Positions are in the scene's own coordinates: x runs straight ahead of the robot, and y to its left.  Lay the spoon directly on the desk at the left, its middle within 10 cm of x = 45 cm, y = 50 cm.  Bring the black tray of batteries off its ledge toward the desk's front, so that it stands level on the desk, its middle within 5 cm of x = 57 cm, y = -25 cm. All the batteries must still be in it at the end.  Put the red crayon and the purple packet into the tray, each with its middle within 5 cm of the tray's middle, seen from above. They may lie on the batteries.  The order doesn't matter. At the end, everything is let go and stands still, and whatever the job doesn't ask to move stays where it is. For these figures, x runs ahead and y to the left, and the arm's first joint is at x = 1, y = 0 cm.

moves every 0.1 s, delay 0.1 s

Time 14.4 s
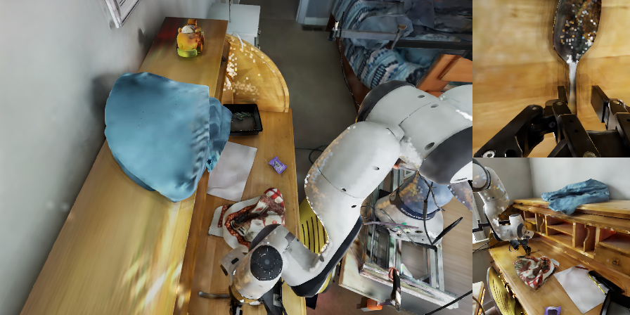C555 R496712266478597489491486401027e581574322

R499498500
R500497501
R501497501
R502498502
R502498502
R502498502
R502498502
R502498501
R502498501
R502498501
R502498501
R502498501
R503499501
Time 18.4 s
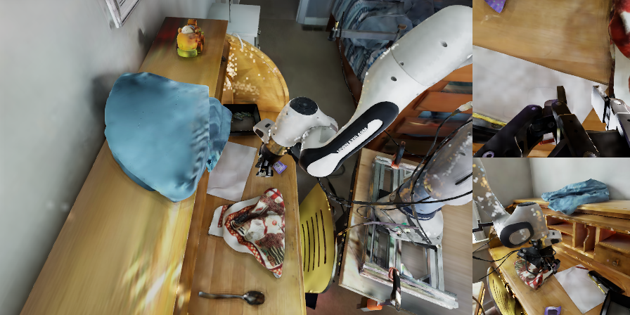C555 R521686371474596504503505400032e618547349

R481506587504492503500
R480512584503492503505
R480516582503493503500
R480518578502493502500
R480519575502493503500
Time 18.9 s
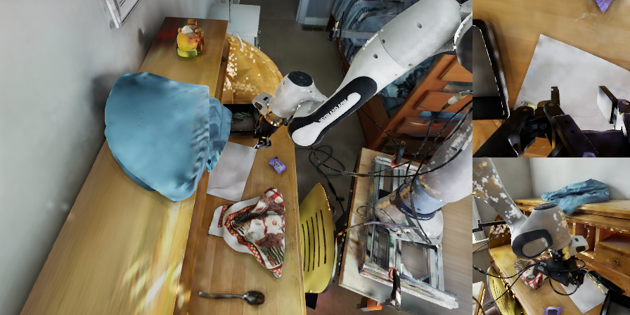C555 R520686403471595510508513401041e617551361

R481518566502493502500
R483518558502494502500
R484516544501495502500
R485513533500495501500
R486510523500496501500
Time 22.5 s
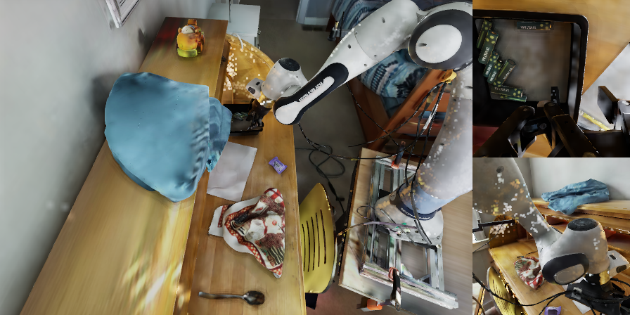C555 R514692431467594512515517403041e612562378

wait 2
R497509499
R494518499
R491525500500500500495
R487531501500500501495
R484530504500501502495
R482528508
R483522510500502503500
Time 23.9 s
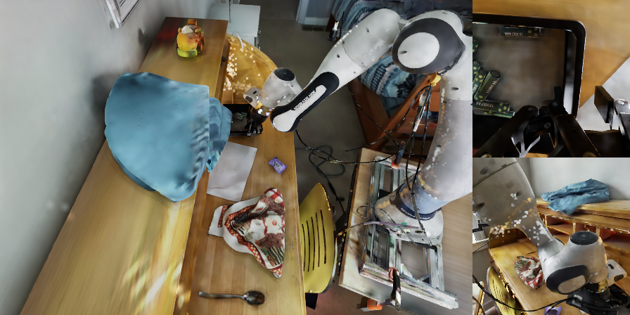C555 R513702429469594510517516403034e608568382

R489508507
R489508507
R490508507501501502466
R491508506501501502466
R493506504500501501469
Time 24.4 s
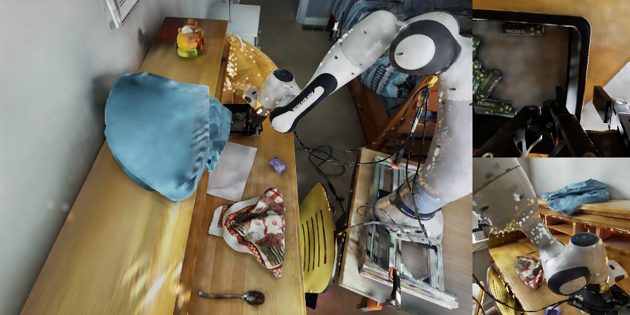C555 R511703430468594511516517403027e607569382

R496503503500500501478
R498500502500500500487
R500498501
R501498500
R501498500
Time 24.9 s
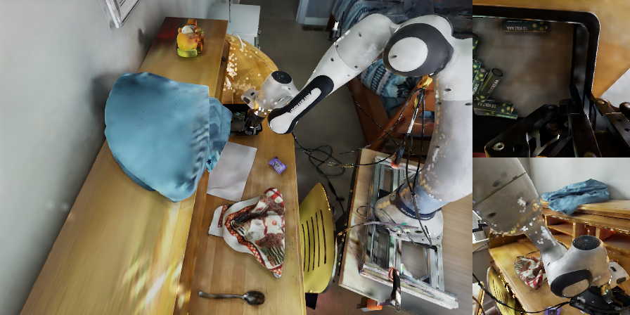C555 R510705431467594511515517403004e605571383

R501498500
R501498500
R501498500
R501498500
R501498500
R501498500
R501498499
R501498499
R501498499
R502498499
R502498499
R502498499
R502498499
R501498499
R501499499
R503492498
R505485497
R515481495500503499496
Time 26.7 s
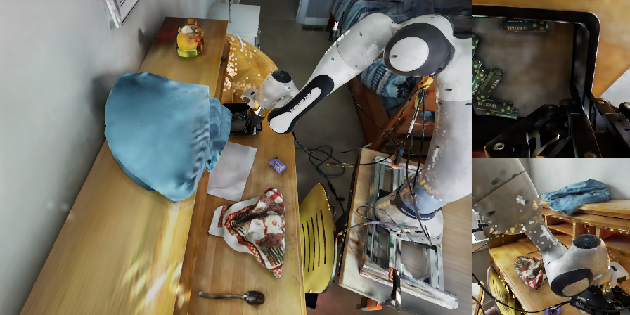C555 R510704431467594511516517403004e606570383

R525480492500505497496
R539485489500509495496
R550490489500512493496
R556495488500514492496
R557496487500514492496
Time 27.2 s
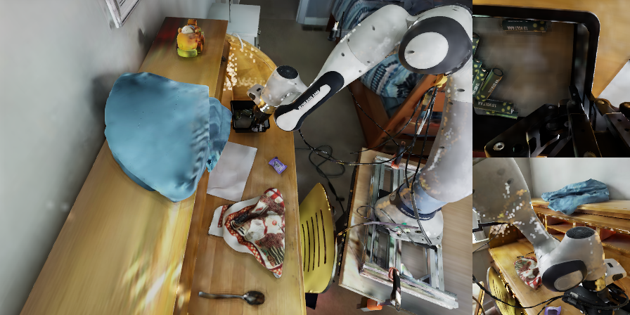C555 R519699430473595514508517402004e609563377

R549500488500512493496
R541503489501511494496
R528509492501507496496
R518514493500504498496
R509516495
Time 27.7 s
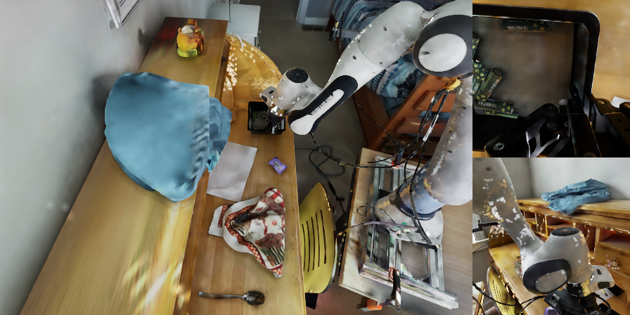C555 R535700428484597518496517402004e610558370

R503517497
R500516499
R497516500
R496515500
R496514501
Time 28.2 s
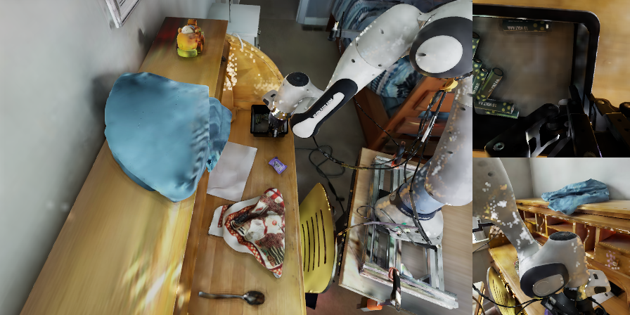C555 R538704427486598517496517402004e609558370

R495512501
R495510502
R495508502501500503524
R495508502501500503524
R495508502501500503522
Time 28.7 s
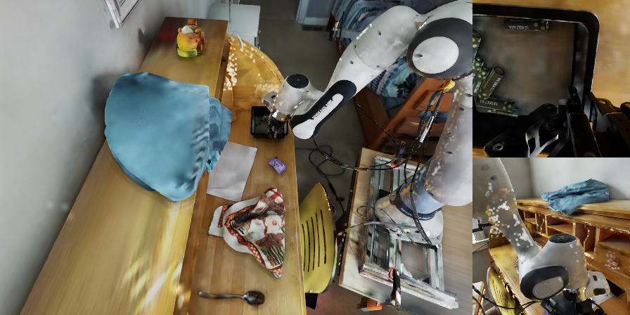C555 R538705427486597517496517402010e609559371

R496509500500500502513
R497509499500500501505
R498508499
R499506500
R499503501
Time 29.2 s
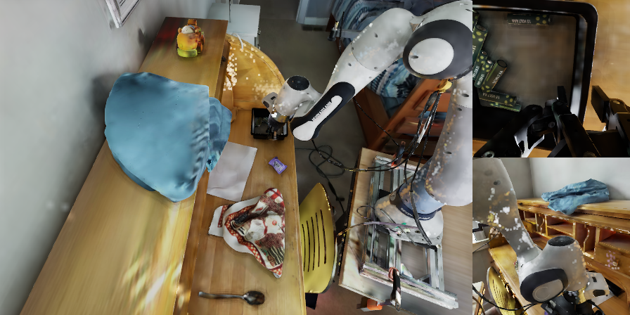C555 R537706427484597518496517402028e608560371

R499500502
R499498502
R499498501
hold
hold
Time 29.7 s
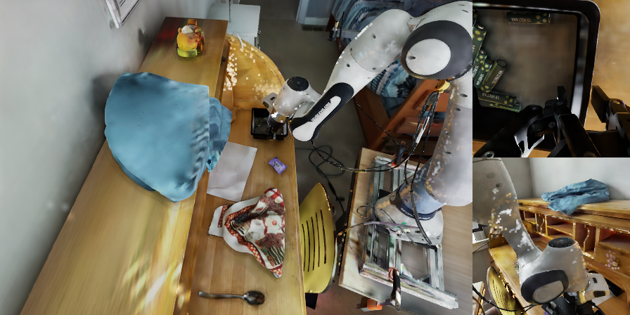C555 R536707427483597518495518402028e608560372

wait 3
R502486498
R503472497
R506460489499503500500
R510452480498506500500
R516460464495516500512
R520471451493524501512
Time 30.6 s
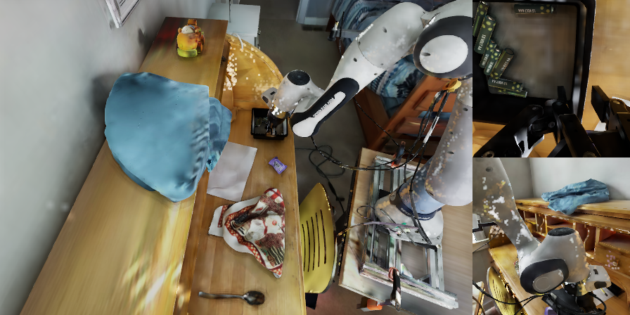C555 R535699427483597519492518402029e611557368

R522484441492530501519
R523491437491532501510
R524498438491533501518
R525501442492534501510
R524505448492533501514
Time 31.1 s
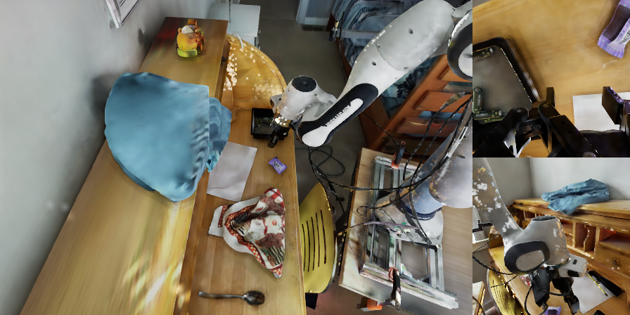C555 R539695408487598515456508410053e615550358

R523509453493531501506
R519508464494524501507
R516508473496519501500
R512504482497513501500
R510502487498510501500
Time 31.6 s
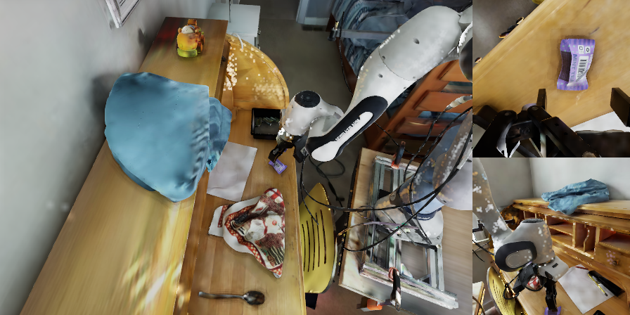C555 R544699393491599511429502429065e615549353

R508501491499507501500
R507500492499505501500
R506500494499503501500
R505499495
R505499496
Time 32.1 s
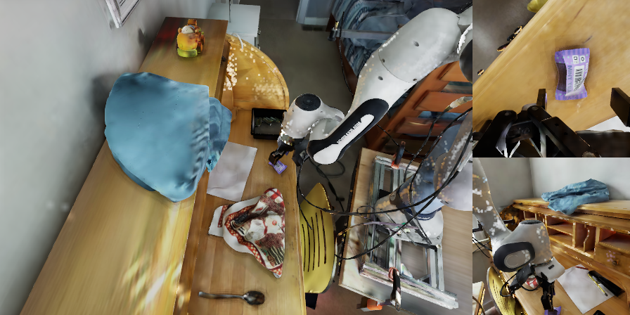C555 R545701391492599511424501435065e615549352

R505499496
R505499496
R505498496
R504497497
R502497499
R501497499
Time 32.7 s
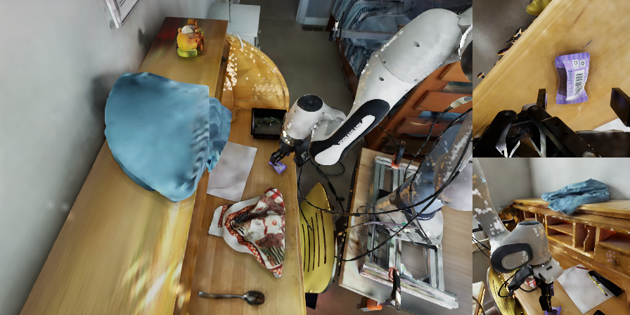C555 R546701390492599510423500436065e615549352

R500498500
hold
hold
hold
hold
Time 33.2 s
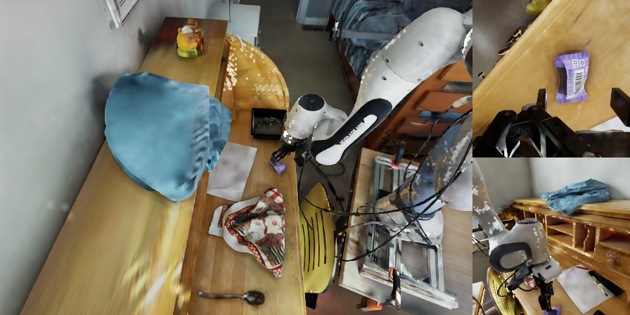C555 R546700390491599510423500436065e616548352

R499509500500498500500
R499518500500497500500
R498526501500497500500
R497532502500497500500
R496534504
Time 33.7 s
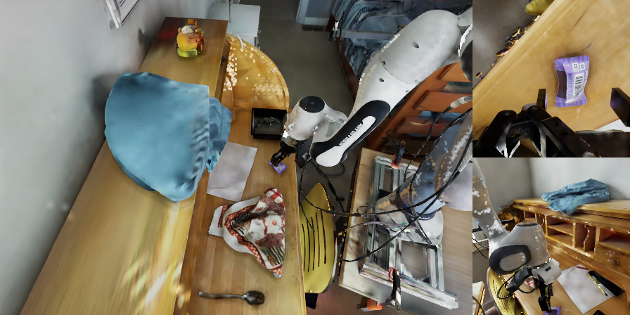C555 R546702389491599510425499434065e614549353

R495534506
R493529507
R492525507
R492520507
R492517506
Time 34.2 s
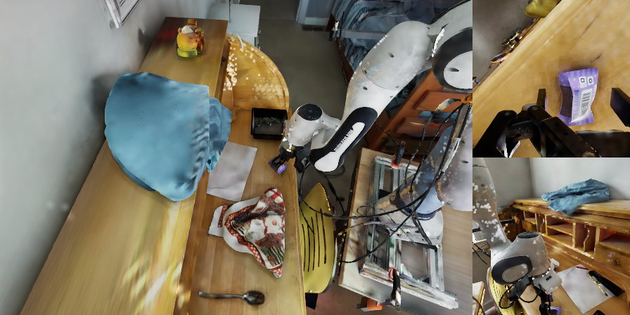C555 R547711390491599509426499433065e608553356

R493514506
R493513505
R494511505
R494510505
R495509504
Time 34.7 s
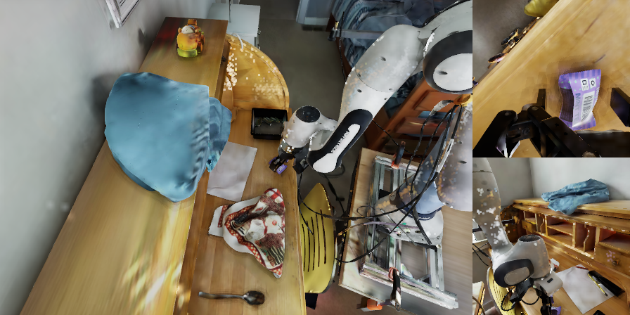C555 R546713390491599509426499433065e605555357

R495508504
R495508504501500500460
R495508504501500500460
R496507503501501500460
R496506502500501500460
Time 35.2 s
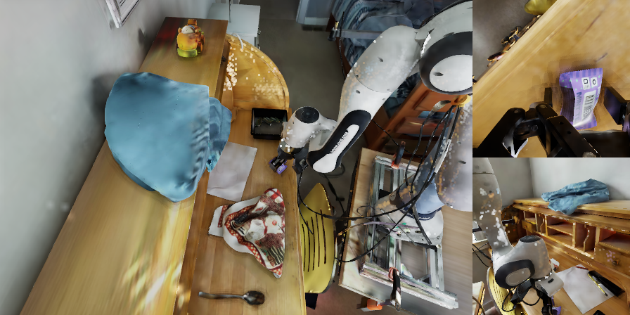C555 R546714391490599510427500432049e604556358

R498504501500501499460
R500504501500501499460
R501504500500500499460
R502503500500500499460
R502503500
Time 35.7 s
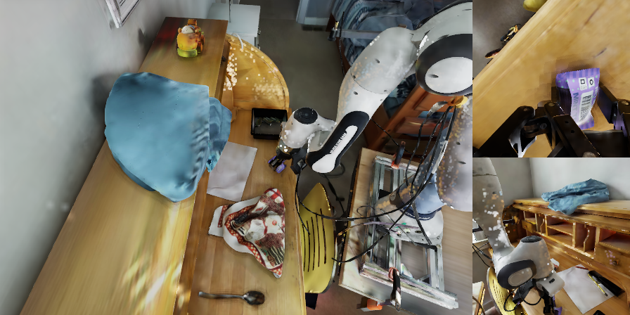C555 R544714391490599511426500433040e603556358

R502503500
R502503500
R502503500
R502503500
R502503500
R502503500
R502503500
R502503500
R502503499
R502503499
R502503500
R502489501499496499490
R502475503499491499490
R501453512498482500490
R503432522498474500490
